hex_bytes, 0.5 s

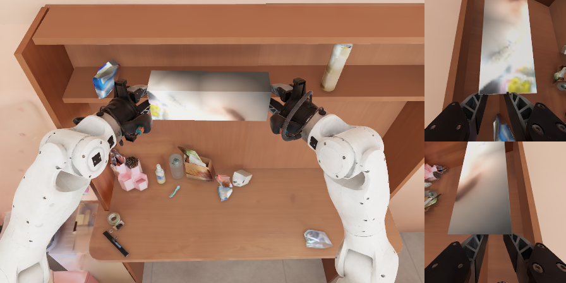R 148 519 569, -48 21 85, 1 -97 24, 26. L -154 523 566, 39 26 88, 1 96 -29, 27. Camera 1178, 0 78 63, 100 -1 0

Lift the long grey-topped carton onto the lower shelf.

7FC80980A800800800AD67F97F280E800800800AD6
